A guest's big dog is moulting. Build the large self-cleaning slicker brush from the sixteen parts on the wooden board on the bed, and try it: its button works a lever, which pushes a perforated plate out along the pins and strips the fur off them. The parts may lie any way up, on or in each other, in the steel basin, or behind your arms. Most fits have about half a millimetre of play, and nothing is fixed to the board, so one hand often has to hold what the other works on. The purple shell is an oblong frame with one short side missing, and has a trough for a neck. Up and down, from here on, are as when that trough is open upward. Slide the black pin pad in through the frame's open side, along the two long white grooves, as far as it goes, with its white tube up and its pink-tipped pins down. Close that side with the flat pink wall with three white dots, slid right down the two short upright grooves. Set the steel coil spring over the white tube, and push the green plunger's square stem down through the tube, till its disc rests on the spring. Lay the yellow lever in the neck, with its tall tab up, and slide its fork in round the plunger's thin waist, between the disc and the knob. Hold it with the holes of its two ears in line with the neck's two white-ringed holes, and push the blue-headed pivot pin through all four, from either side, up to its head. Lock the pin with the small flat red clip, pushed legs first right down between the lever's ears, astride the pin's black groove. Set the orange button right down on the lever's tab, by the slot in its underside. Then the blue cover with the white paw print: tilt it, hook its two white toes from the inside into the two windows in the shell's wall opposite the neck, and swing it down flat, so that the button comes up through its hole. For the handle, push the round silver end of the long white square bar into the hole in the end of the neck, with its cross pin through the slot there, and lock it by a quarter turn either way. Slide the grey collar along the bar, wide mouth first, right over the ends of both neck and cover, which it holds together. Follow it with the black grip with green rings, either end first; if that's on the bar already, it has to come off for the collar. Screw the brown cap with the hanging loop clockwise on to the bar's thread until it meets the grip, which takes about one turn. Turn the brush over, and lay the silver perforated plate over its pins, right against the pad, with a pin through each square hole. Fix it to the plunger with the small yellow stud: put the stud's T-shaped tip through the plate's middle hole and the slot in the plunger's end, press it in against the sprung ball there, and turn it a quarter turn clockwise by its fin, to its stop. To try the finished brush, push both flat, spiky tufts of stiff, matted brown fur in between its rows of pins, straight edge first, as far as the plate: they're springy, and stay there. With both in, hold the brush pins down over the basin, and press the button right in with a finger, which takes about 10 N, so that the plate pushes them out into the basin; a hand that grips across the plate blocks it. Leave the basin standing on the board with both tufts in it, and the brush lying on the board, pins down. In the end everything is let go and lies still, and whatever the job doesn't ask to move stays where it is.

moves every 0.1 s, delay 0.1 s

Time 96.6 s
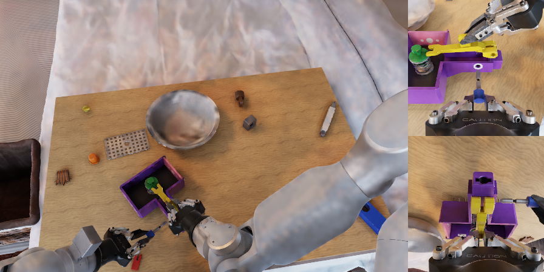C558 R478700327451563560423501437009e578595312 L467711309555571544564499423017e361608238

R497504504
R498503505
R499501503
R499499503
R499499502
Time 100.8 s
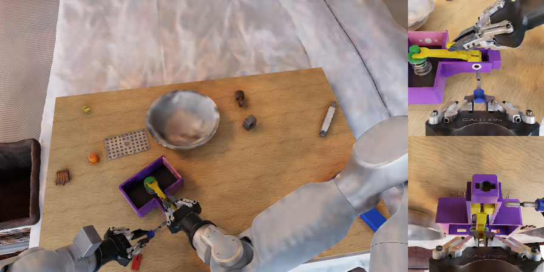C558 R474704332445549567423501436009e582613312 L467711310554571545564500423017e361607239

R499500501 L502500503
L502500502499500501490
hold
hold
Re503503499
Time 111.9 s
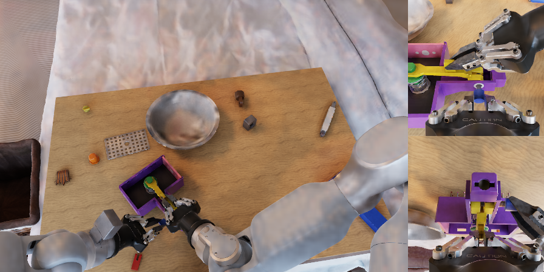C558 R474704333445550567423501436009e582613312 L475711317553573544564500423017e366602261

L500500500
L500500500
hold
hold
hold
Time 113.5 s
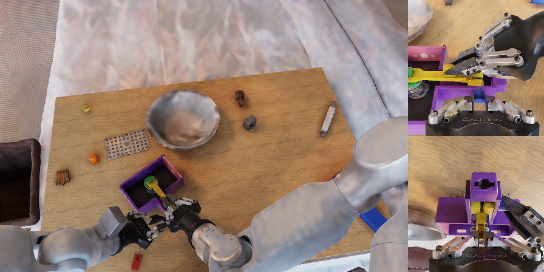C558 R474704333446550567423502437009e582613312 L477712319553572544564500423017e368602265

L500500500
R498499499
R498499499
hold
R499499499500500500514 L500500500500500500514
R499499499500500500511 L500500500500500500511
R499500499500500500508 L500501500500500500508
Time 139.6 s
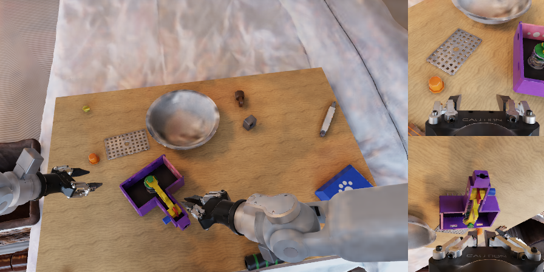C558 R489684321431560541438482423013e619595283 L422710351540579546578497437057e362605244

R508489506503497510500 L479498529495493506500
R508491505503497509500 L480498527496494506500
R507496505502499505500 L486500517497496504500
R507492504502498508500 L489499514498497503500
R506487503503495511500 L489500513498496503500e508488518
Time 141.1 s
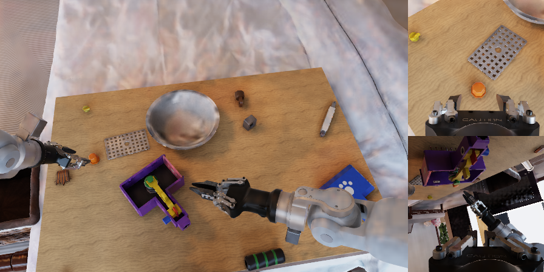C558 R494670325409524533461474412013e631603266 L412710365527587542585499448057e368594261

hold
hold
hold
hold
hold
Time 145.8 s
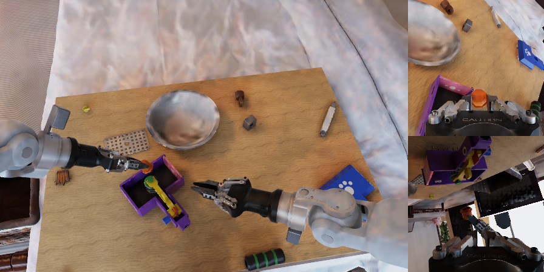C558 R494671325409524534461474412013e631603266 L466681343575563518560445442023e369589262

L503498498
hold
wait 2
L502501498503507501490
L503503497506514502490
L502505498507516503490
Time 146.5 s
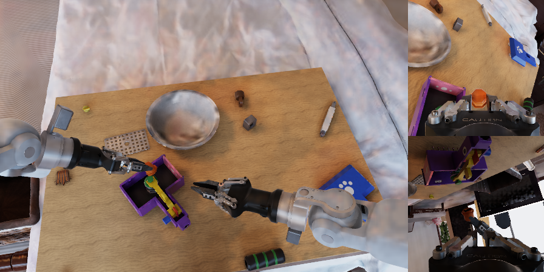C558 R494671325409524534461474412013e631603266 L468681341577563512553448433024e371587265

L502505498507516503490
L502505497507517502490
L502505498507517502490
L502505499506516503490
L503504498506516503490
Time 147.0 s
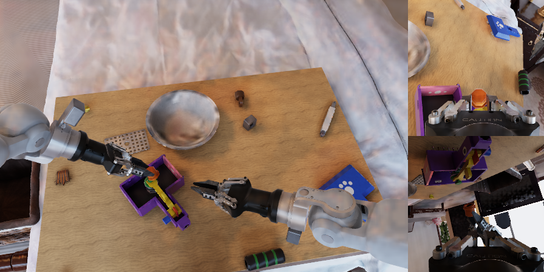C558 R494671325409524534461474412013e631603266 L470683339575566496531459414024e377584274

L502505498507516502490
L502505498507516502490
L502505497507516503490
L503504498507517503490
L503505497507517502490
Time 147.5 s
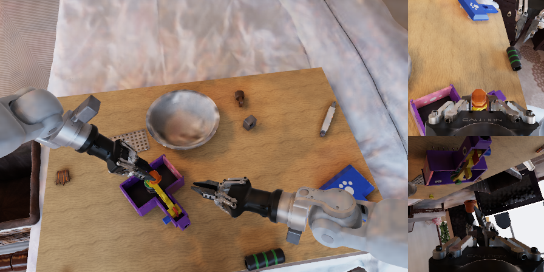C558 R494671325409524534461474412013e631603266 L471685337569570482504471404024e384582282

L503505498507516502490
L502505497506516503490
L503504497506517503490
L503505498507517502490
L503505498507516502490
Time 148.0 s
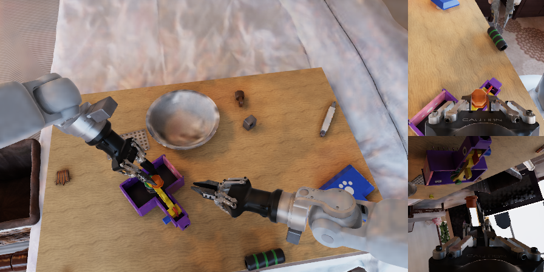C558 R494671325409524534461474412013e631603266 L472687335559575471475483405024e391581289

L503505497507516502490
L504504496507517502490
L503504496506517503490
L503504497506517503490
L504504497507517502490
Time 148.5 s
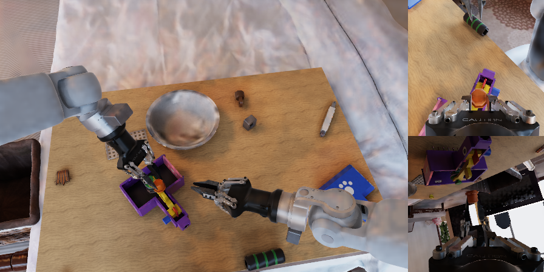C558 R494671325409524534461474412013e631603266 L474690333546582465448492415024e398579295

L503505497507516502490
L504505497506516502490
L504504497507517502490
L503505498505512501490
L503506498503507501490
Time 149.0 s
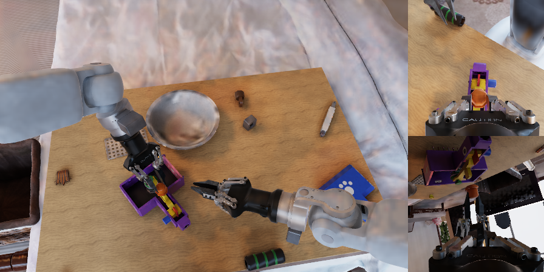C558 R494671325409524534461474412013e631603266 L475692332533587463427499432024e404578298

L502507499502505501490
L502506499
L501506500
L500504501e496506500
L500502500e496505500
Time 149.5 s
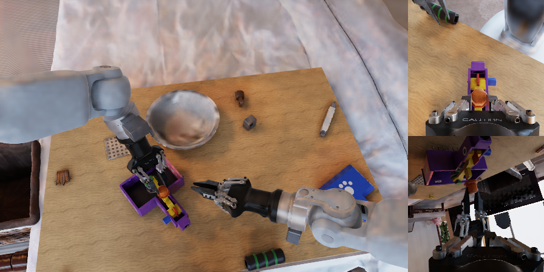C558 R494671325409524534461474412013e631603266 L475695331531588463423500436024e406578299

hold
hold
hold
L499504500
L500507500
L500505500
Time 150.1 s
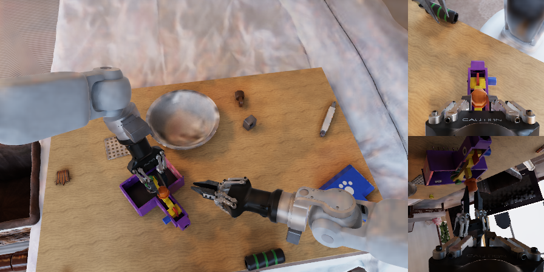C558 R494671325409524534461474412013e631603266 L475696331531588463424500435024e405580299

L500505501
L500507501
L500505500
L500502500
hold
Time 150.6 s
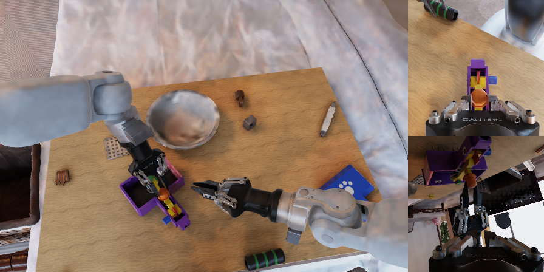C558 R494671325409524534461474412013e631603266 L475698331531588463424500435024e405581300

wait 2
L500503501
L500506501
L500507500
L500507500499500499490
L500507500
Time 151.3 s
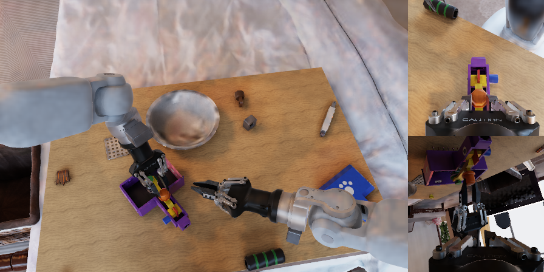C558 R494671325409524534461474412013e631603266 L476700331531587463423500436024e406582301

L500507500
L501504500
Le496504499
Le496504499
hold
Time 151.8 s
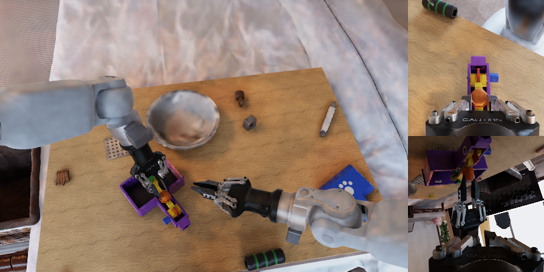C558 R494671325409524534461474412013e631603266 L476702331531587462423500436024e406584302

hold
hold
L499500501500499499514
L499500501500499499511
L500500500500500500508
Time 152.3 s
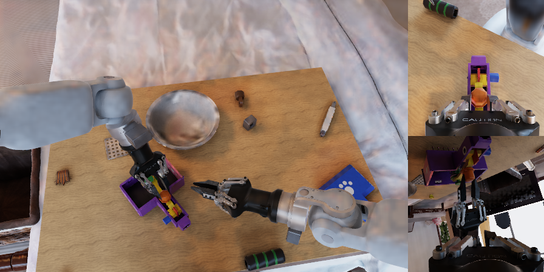C558 R494671325409524534461474412013e631603266 L475702332532587463424500435032e405585301

hold
hold
hold
hold
R514505500499501498540 L497491503
R528510500498502495540 L493483507
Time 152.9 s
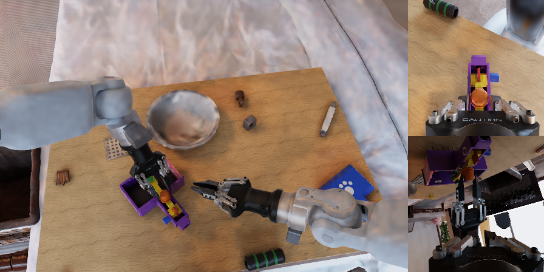C558 R496671325409525534460474412023e632603263 L475702331531587462424499436033e405584301

R536511502498504494540 L493478511
R521504502499502497533 L496487508
R521505501499502497522 L498492505
R530509501498503495511 L498493503
R537510502498504494500 L498491504
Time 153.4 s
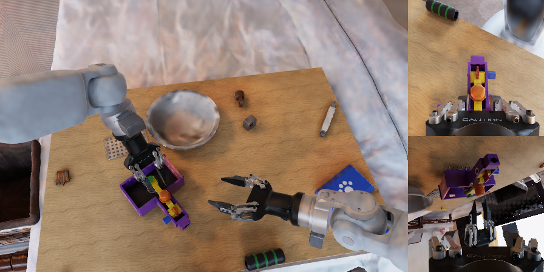C558 R511677324413534536454474415075e637604250 L473695334531587462424500435033e404582300

R522504503499503497500 L499494503
R522505504499503497500 L500497502
R529510501498502495500
R536511503498504494500
R523505503500503497500
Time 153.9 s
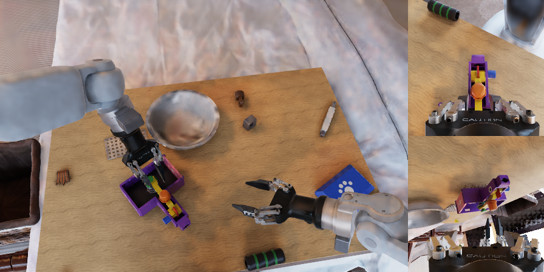C558 R525682324418543539448476418075e639608235 L472694335532587463424500435033e404582299

R522504503500503497500
R530509502498503495500
R537510503498504494500
R523505504500502497500
R522504503499502497500
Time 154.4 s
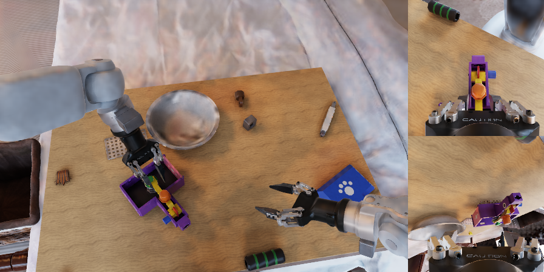C558 R538685325423549541443478421075e639613223 L472694335532587463424500435033e404582299

R530508501498503495500
R536510503499504494500
R522506503499503497500
R522506502499503497500
R530509500498503495500
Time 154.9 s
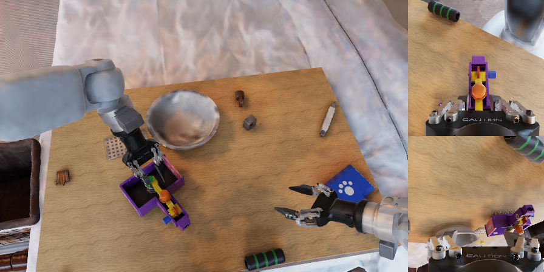C558 R550689325429556543439481424075e638616215 L472694335532587463424500435033e404582299

R537511502498504494500
R523507502499502496500
R523507501498502496500e498507491
R530510500498503495500e497508489
R536510503499504495500
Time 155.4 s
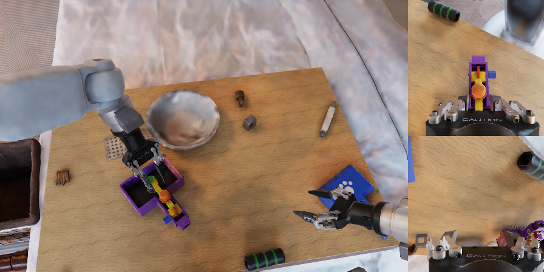C558 R565694325437564544433484427075e637618210 L473694335532587463424500435033e404582299

R522506502499502497500
R523507501498503496500
R530510500498503495500
R537511501498504494500
R523507500498502496500
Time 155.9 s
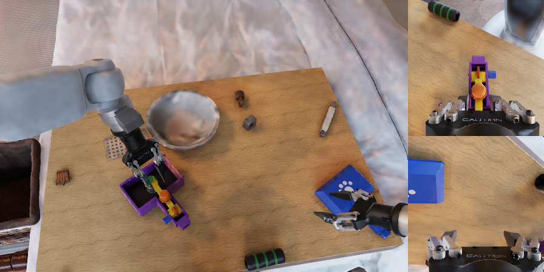C558 R579699325445570545429488431075e636619206 L473694335532587463424500435033e404582299

R522506500498502497500
R530510500498503495500
R538512501498504494500
R522507500498502497500
R523507500498502496500
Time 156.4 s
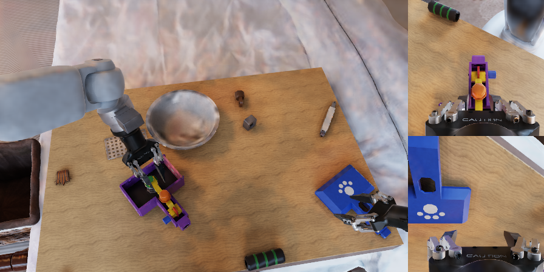C558 R592703325452575545425491434075e636619205 L473694335532587463424500435033e404582299

R530510500498503495500
R536511501498504494500
R522507500499502496500
R519506500499502497500
R522507500498502497500
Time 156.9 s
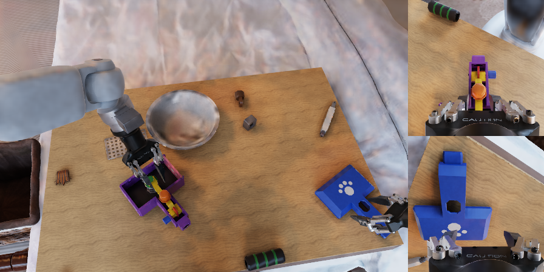C558 R604707325460580545422496437075e636618205 L473694335532587463424500435033e404582299

R523507500498502496500
R518505501499501497500
R515505500499501498500
R512504500
R508503500499501498500
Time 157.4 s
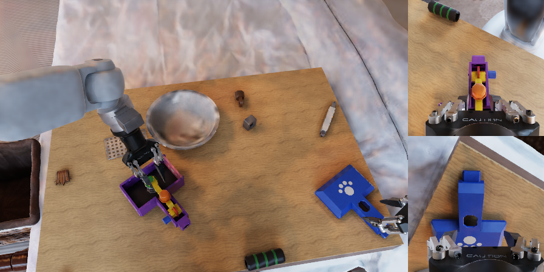C558 R613710325464582544420498439075e636618206 L473694335532587463424500435033e404582299

R507503500
R507502501
R508502501500501498500
R508503500
R505502499
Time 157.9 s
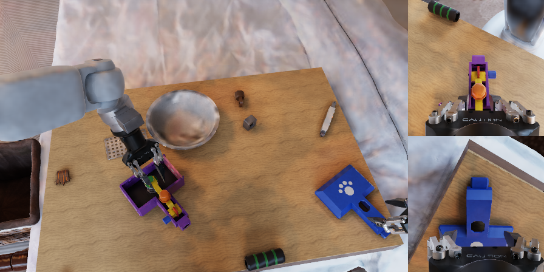C558 R617711325467584544419500441075e636618207 L473694335532587463424500435033e404582299

R504501499
hold
hold
hold
R497509505499500500480
R494516509499500499480
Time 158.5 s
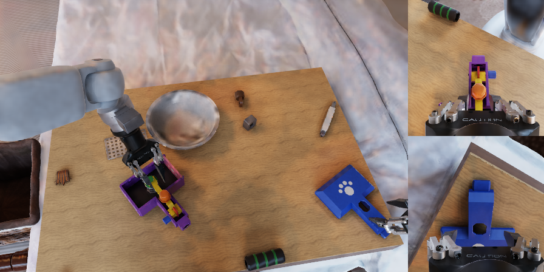C558 R618712325468584544419500441070e636617208 L473694335532587463424500435033e404582299

R493513507500499499486
R494510506
R496511506
R496510506
R497508505
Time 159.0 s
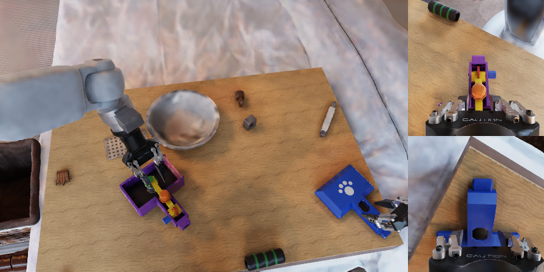C558 R615718328468584544420500441056e638615214 L473694335532587463424500435033e404582299

R497507504
R497506504
R497506503
R498506503
R499505502
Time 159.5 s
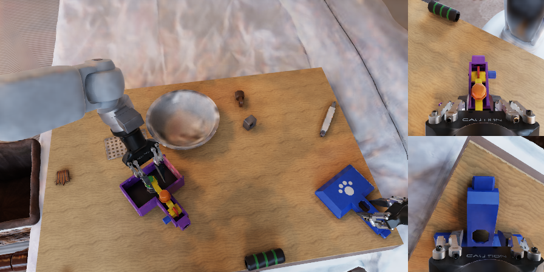C558 R613721330468584544420500441056e639614218 L473694335532587463424500435033e404582299

R499504502
R500502501
hold
R500500500499501500471
R499500500499500500471
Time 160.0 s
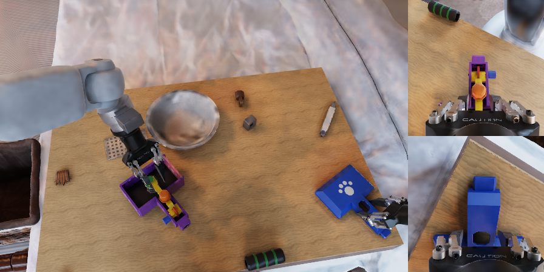C558 R614722330468584543419500441048e639613220 L473694335532587463424500435033e404582299

R499500501500500500480
R499500501500500500487
R500500500500500500487
R500500500500500500487
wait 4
R494487500501500500490 L487499507501495501500
R488474500502501501490 L474498515502491503500
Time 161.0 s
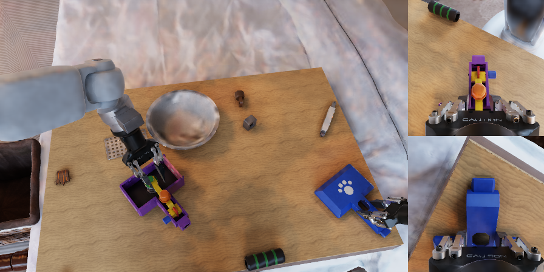C558 R613721330469585543419500441042e639614218 L471693336532587463425500434033e402581298

R485469502504501502490 L470498517503490504500
R477477502505500501490 L472498516503491504500
R468483501506500501490 L472498516503491503500
R462485500506500502490 L471499518503490504500
R463486500506501503490 L471498518503490504500
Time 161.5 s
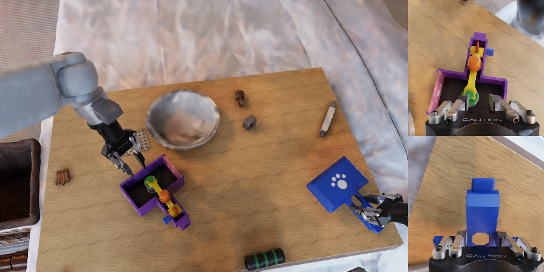C558 R601710331468580551418504442042e637617210 L457692345532591473438499422033e397580294

R462488500505501503490 L471498517503491504500
R462489499504500502490 L470498517503490504500
R475492499 L482499511502494502500
R475492499502500502490 L482499511502494502500
R471491501503501502490 L478499513502493503500
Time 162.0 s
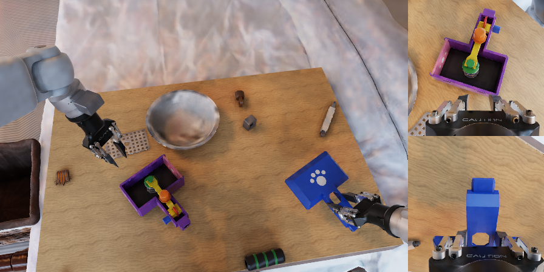C558 R586706331466576556417505444042e636619208 L446691351531593481449500414033e393579290

R462490499503500503490 L472498516503491503500
R474493499 L482499510502494502500
R474493499 L488500506501497502500e501496499
R470492501501501501490 L491500505501497502500
R460490500501500502490 L491499506501497501500
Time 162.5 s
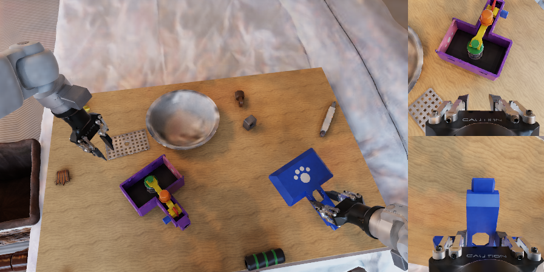C558 R572702331465573559416504446042e637618211 L437690356529595487457500410033e392578289

R474493499e503491515 L494500504
R474493499501499501490 L497501501
R470494500500500502490 L499502499
R460493498 L499502498
R475494500500499501490 L499502498
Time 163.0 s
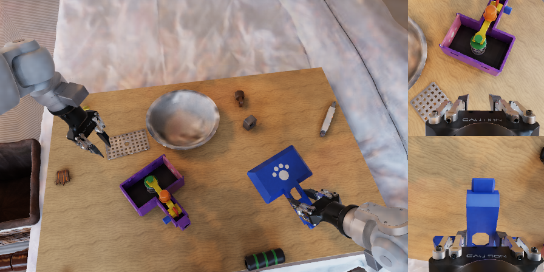C558 R557699332464572559415501447042e639613223 L436690358529595488458501409033e392578288

R474494498499499501490 L499501499
R469494500498501500490 L500501499
R460492499498498500490
R473495498
R475496499498499500490
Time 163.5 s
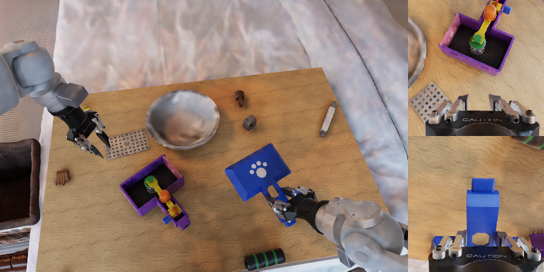C558 R543696331462573557416499446042e638605242 L436690357529595488458501409033e392578288

R469495499497500500490
R461493499497498499490
R475496499
R474496500498497499490
R469497499496499499490
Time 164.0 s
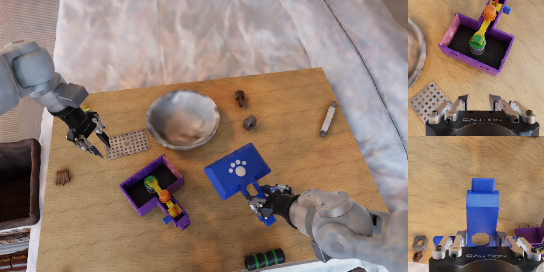C558 R530695331463577552415496447042e632597261 L436690357529595488458501409033e392578288

R461494501497498498490
R475496500498498498490
R475496501498498498490
R470498501496499497490
R461495502495497497490
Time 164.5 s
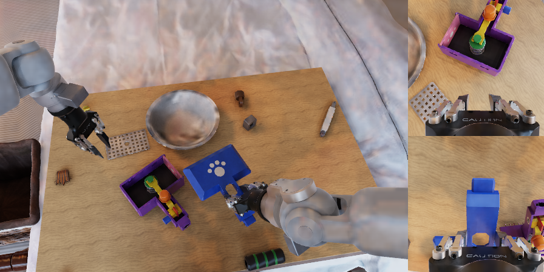C558 R515693331465582546416495446042e621592280 L436690357529595488458501409033e392578288

R475496502497498498490
R476496503498498497490
R470498500495497496490 Le503496501
R461496502495496495490e454483532 Le503496501
R476497504498498497490e469487520
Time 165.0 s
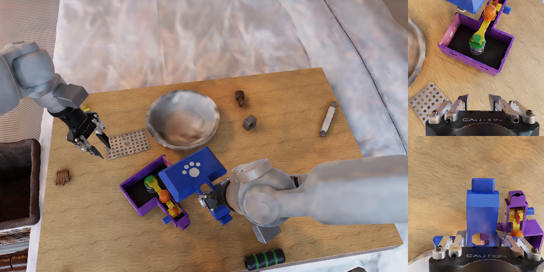C558 R499693330469588536418494444042e604586295 L435691357529595487459500409033e392577289

R475496504499497496490
R470498501495497494490
R462496503495495494490
R475497506498497497490
R479499504499498497490
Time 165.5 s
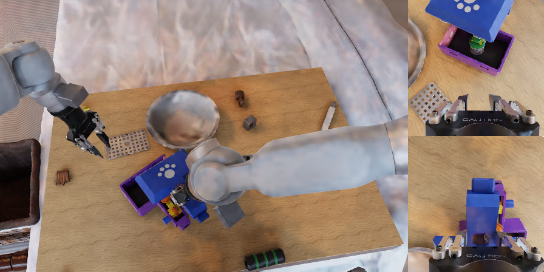C558 R486692331474592529421497439042e586582305 L436690357529595488458501409033e393577289

R480502501497498495490
R478501501497497496490
R483500503498498497490
R487500502499499497490
R491503502
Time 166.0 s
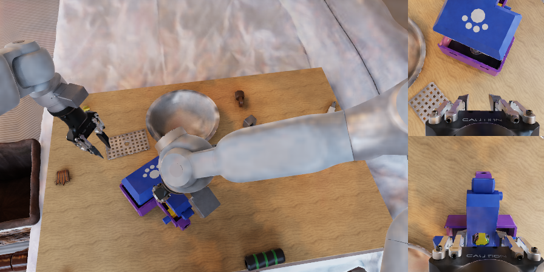C558 R478693331480595523422499437042e575581309 L436690357529595488458501409033e393577289

R495506501500499499490
R497507501
R497507500e499512504
R498505500e502512504
R499505500
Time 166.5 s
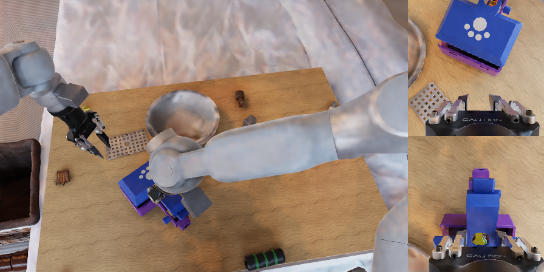C558 R476696330481595523423500436042e571583311 L436690357529595488458501409033e393577289

R500505502
R500503501
hold
hold
hold
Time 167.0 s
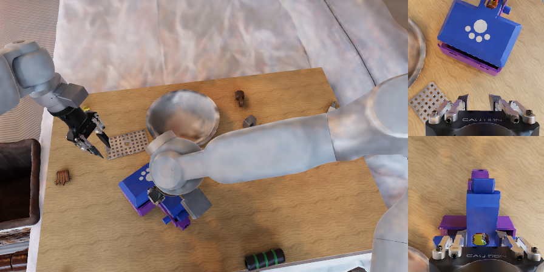C558 R476697331481595523423500436042e572585311 L436690357529595488458501409033e393577289

R500500501499500500490
hold
R500500501499499499490
R500501500
R499503501
R500506500e502510503
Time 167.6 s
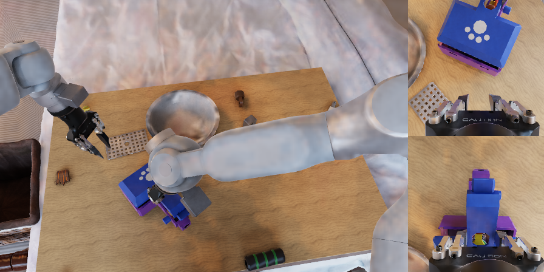C558 R476697331481596522423499436042e571586311 L436690357529595488458501409033e393577289

R500506500e502511503
R501506500
R501506502
R501504501
R500504501
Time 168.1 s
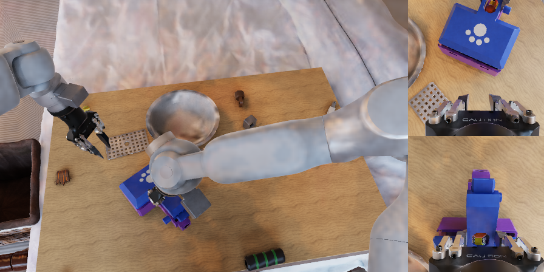C558 R476700331481596522423500436042e571589312 L436690357529595488458501409033e393577289

R500505501
R498504503
R496502505
R496500505e499508502
R498500503e501507502
